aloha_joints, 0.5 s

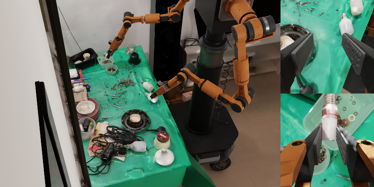R joints 119 -89 -76 -56 -16 60 35, 556 -422 95, 38 -23 -90, -67 -73 -10, 21. L joints -78 -82 140 -113 -3 65 12, 345 91 173, 29 -50 -82, -87 -50 0, 45. Torso joints 104. Base. Camera 703 1500 1616, -13 -70 -70, -98 19 0
[-1.366, -1.430, 2.437, -1.970, -0.050, 1.132, 0.209, 0.62, 2.083, -1.560, -1.320, -0.972, -0.279, 1.046, 0.604, 0.29, 0.104, 0.000, 0.000, 0.000]

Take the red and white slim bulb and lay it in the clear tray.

[-1.367, -1.427, 2.440, -1.970, -0.050, 1.131, 0.203, 0.63, 2.260, -1.519, -1.245, -0.663, -0.461, 0.984, 0.943, 0.20, 0.104, 0.000, 0.000, 0.000]
